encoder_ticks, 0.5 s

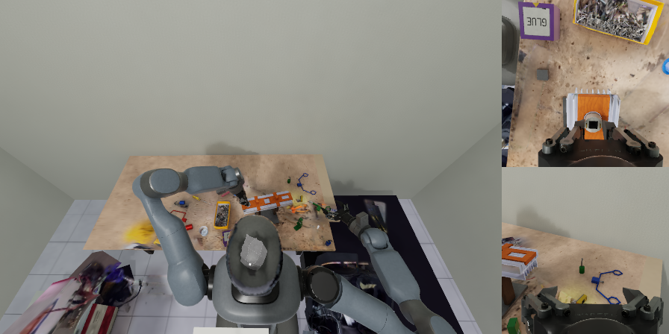R joints -132 28 85 114 64 -7 -23, 429 -399 224, 81 39 -43, 44 -90 0, 93. L joints -76 -71 118 -104 81 -29 -26, 445 49 204, 6 -26 -96, 97 22 0, 25. Camera -122 -9 1254, 62 3 -78, 1 -100 -3
542,2361,3011,3348,2775,1970,1782,93,1186,1245,3394,862,2971,1720,1749,25

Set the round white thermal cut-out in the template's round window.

542,2361,3011,3348,2775,1970,1782,94,1187,1234,3405,862,2964,1733,1755,0
